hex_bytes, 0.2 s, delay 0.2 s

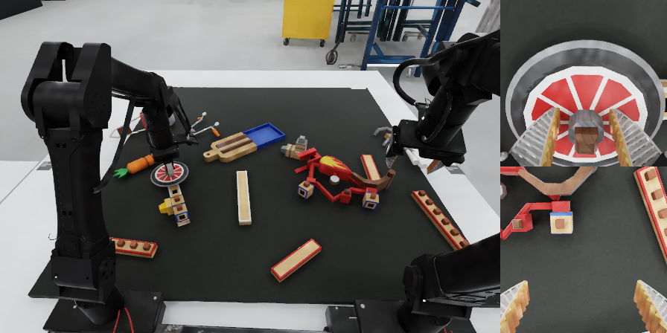R 329 364 423, 7 97 24, 96 0 -28, 70. L -240 515 589, 0 100 -1, 39 -1 -92, 33. Camera 566, -1 66 76, 100 1 0

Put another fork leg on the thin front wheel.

80080080080080080039B8318286E28018027A7A4D
